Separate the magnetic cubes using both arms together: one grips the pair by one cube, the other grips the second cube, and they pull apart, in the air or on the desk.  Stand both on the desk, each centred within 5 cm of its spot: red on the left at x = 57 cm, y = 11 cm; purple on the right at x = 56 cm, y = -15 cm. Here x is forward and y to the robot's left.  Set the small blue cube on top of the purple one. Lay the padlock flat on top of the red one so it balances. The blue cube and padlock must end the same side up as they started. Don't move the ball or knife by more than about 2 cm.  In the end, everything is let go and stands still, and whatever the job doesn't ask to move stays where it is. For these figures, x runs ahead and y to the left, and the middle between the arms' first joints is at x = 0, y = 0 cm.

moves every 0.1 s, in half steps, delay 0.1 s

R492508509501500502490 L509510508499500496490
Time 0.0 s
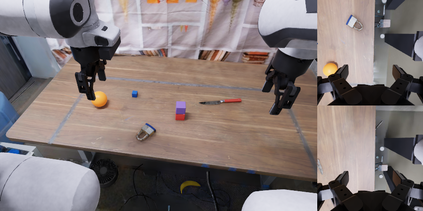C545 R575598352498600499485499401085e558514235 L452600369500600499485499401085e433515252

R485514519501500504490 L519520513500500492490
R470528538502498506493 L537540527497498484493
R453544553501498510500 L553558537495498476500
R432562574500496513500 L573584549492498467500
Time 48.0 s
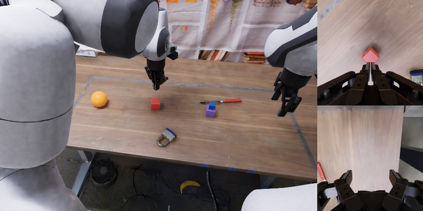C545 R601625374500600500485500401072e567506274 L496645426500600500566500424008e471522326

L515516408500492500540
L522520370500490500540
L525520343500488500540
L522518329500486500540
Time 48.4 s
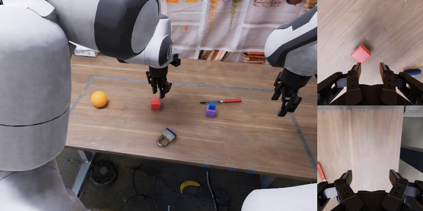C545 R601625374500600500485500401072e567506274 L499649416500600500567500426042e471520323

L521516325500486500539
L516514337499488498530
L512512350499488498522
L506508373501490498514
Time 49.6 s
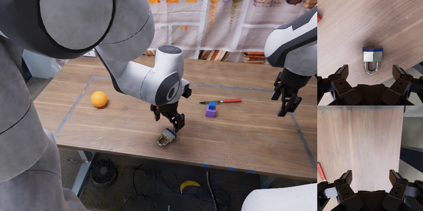C545 R601625374500600500485500401072e567506274 L506656379500600499574500433085e462512309

L496496478
L496496478
L496496478
L496496478
L496496480
L496498487
L496498495
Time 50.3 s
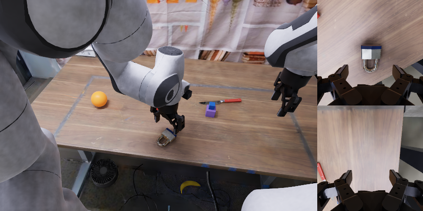C545 R601625374500600500485500401072e567506274 L506655377500600500575500434085e461511309

hold
L497500505
L497500505
L497502505
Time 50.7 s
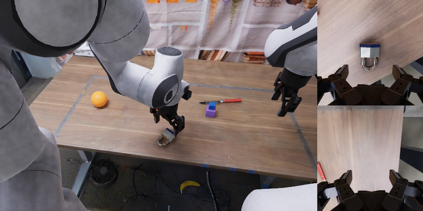C545 R601625374500600500485500401072e567506274 L506655376500600500575500434085e460511308

L499502504
L499502504
L499502504
L499502504
L499502504
L499502504
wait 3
L504512505
L506522507
L512542511
L517560514
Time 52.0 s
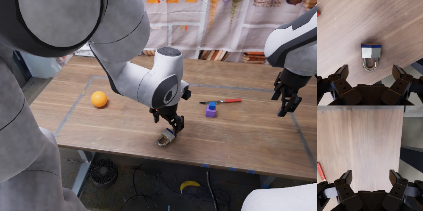C545 R601625374500600500485500401072e567506274 L505656376500600500575500434085e461511309

L516554512
L515556514
L511552517
L511548517
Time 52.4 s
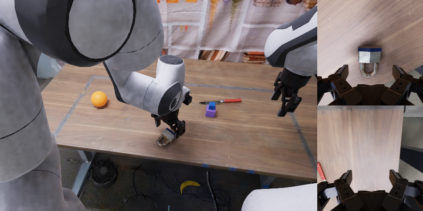C545 R601625374500600500485500401072e567506274 L507662377499600501576501435085e468514311

L509538516
L508534514
L510530512
L509528510
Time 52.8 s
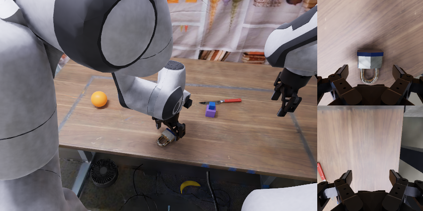C545 R601625374500600500485500401072e567506274 L507667378499600501576502434085e473517313

L509528508
L507524508
L506524507
L506524507
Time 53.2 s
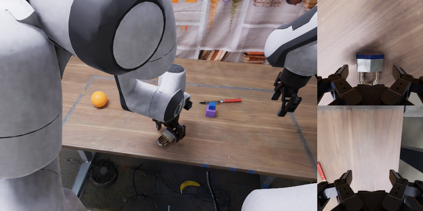C545 R601625374500600500485500401072e567506274 L508670378499600501575502434085e475519315

L506520507
L506516507
L508512506
L508510506
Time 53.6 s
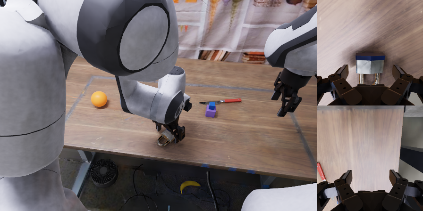C545 R601625374500600500485500401072e567506274 L508672378498600501575502434085e476520315

L506508507
L504506505
L503506503
L505506503
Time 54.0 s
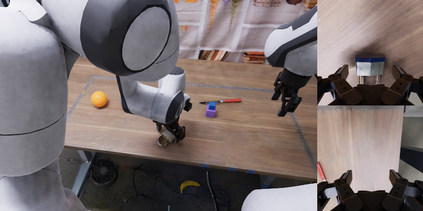C545 R601625374500600500485500401072e567506274 L508672379499600500575501434085e476520316

L505506503
L505506503
L503504503
L503504503
L502504501
L502504501
L502504501
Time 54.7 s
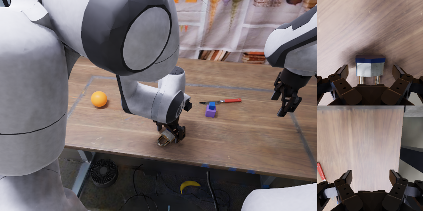C545 R601625374500600500485500401072e567506274 L508672379499600500575501434085e476520316

L502504501
L502504501
hold
hold
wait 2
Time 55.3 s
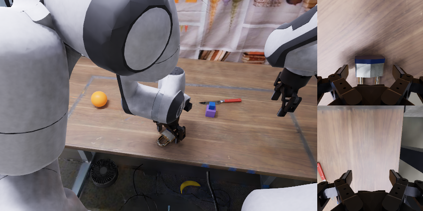C545 R601625374500600500485500401072e567506274 L508673379500600500575500434085e477520317

hold
L500498500500500500460
L500498500500500500460
L500498500500500500460
